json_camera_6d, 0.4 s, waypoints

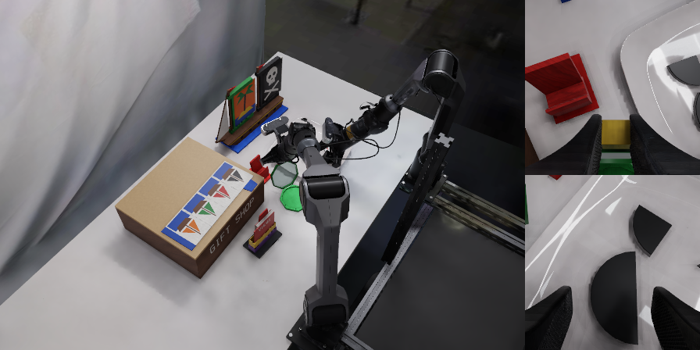R 186 -66 1450, -64 41 64, 8 -80 59, 54. L 54 -56 1364, -20 21 96, 87 -41 27, 20. Camera 1158, 0 -61 -79
{"right": {"position": [0.186, -0.066, 1.450], "rotation": [-0.760, -0.437, -0.482, 0.084, -0.800, 0.593], "gripper": 0.054}, "left": {"position": [0.054, -0.056, 1.364], "rotation": [-0.447, -0.888, 0.103, 0.871, -0.407, 0.274], "gripper": 0.020}}

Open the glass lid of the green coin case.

{"right": {"position": [0.186, -0.066, 1.450], "rotation": [-0.760, -0.438, -0.480, 0.085, -0.800, 0.594], "gripper": 0.055}, "left": {"position": [0.052, -0.049, 1.361], "rotation": [-0.452, -0.883, 0.131, 0.865, -0.398, 0.304], "gripper": 0.008}}
